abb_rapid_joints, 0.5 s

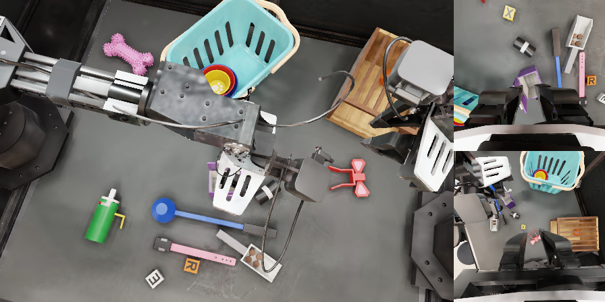R joints -16 -34 32 -1 61 0, 85 -185 261, 14 51 -85, 96 -27 0, 33. L joints 0 25 -21 1 84 7, 9 -19 159, 1 -3 -100, -99 12 -1, 26. Camera -115 -29 700, 28 8 -96, 24 -97 -1
T_ROB_R: MoveAbsJ [-15.8,-33.8,31.8,-0.8,60.8,0.0], vmax, fine, tool0;
T_ROB_R: g_MoveTo 33.1;
T_ROB_L: MoveAbsJ [0.5,25.4,-20.6,1.5,84.0,7.4], vmax, fine, tool0;
T_ROB_L: g_MoveTo 26.4;

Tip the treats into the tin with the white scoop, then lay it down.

T_ROB_R: MoveAbsJ [-15.1,-31.5,31.7,-1.5,60.3,0.2], vmax, fine, tool0;
T_ROB_R: g_MoveTo 33.8;
T_ROB_L: MoveAbsJ [-11.5,33.3,-23.3,1.2,80.8,9.7], vmax, fine, tool0;
T_ROB_L: g_MoveTo 26.7;
